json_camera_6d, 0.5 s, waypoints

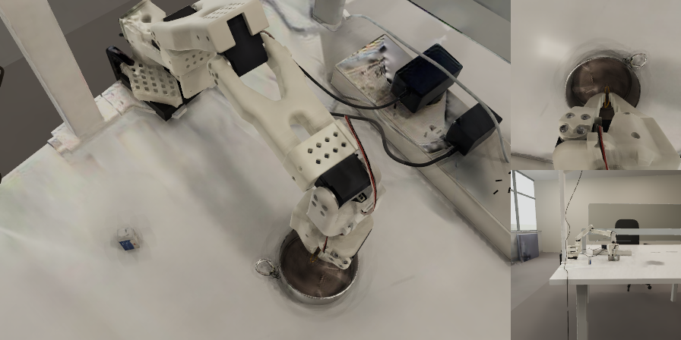R 75 89 530, 0 47 88, -82 -51 27, 4. Camera 530, 0 -46 -89
{"arm": {"position": [0.075, 0.089, 0.530], "rotation": [-0.576, 0.722, -0.383, -0.818, -0.511, 0.266], "gripper": 0.004}}

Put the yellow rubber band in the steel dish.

{"arm": {"position": [0.077, 0.089, 0.529], "rotation": [-0.576, 0.720, -0.388, -0.818, -0.503, 0.279], "gripper": 0.000}}
